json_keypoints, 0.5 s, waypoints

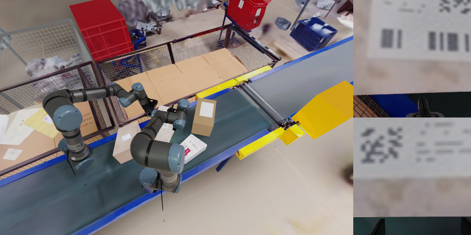R 452 -322 491, -2 16 -99, 100 -2 -3, 88. L 451 -107 504, -10 -28 -95, -99 -3 11, 0. Camera -150 -550 1628, 50 19 -85, 35 -94 0
{"right": {"points": [454.2, -341.5, 608.9, 397.8, -321.3, 491.9, 505.3, -323.2, 489.2]}, "left": {"points": [463.2, -73.7, 618.3, 441.0, -107.4, 504.9, 461.3, -106.9, 502.6]}}

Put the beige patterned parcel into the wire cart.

{"right": {"points": [454.3, -327.0, 614.9, 397.8, -306.6, 497.9, 505.4, -308.8, 495.0]}, "left": {"points": [461.5, -88.0, 624.8, 439.2, -121.8, 511.4, 459.5, -121.2, 509.1]}}
